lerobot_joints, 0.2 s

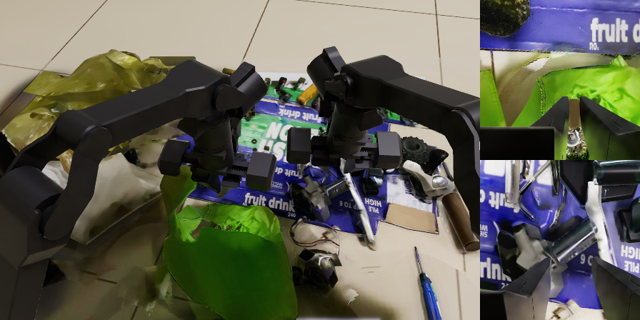R joints 22 115 93 -56 6 26, 403 -165 90, 22 -2 -97, -7 -100 0, 29. L joints -38 124 108 -68 -2 -25, 354 43 93, 11 -4 -99, -23 -97 2, 7. Camera -140 -9 699, 68 2 -73, 1 -100 -2
{"right_j1.pos": 22.4, "right_j2.pos": 114.9, "right_j3.pos": 93.1, "right_j4.pos": -56.5, "right_j5.pos": 5.8, "right_j6.pos": 25.8, "right_grip.pos": 34, "left_j1.pos": -37.8, "left_j2.pos": 123.8, "left_j3.pos": 108.1, "left_j4.pos": -68.0, "left_j5.pos": -1.9, "left_j6.pos": -24.7, "left_grip.pos": 8}

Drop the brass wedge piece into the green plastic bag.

{"right_j1.pos": 23.5, "right_j2.pos": 126.6, "right_j3.pos": 109.3, "right_j4.pos": -60.7, "right_j5.pos": 6.1, "right_j6.pos": 27.4, "right_grip.pos": 34, "left_j1.pos": -39.3, "left_j2.pos": 121.6, "left_j3.pos": 99.8, "left_j4.pos": -63.6, "left_j5.pos": -2.3, "left_j6.pos": -28.0, "left_grip.pos": 0}
